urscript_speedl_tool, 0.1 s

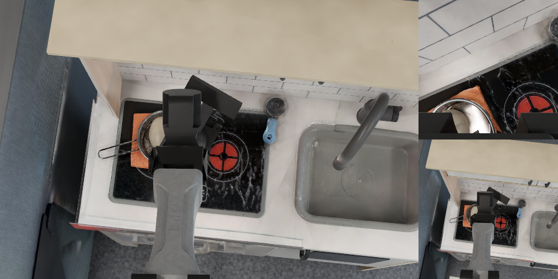R -45 1177 252, 10 89 45, 87 14 -47, 22. Camera 1217, 0 98 22, 100 0 0

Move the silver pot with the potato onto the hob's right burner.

speedl(in_tool([-0.005, 0.000, 0.009, 0.00, 0.00, 0.00]), a=5)
rq_move(180)
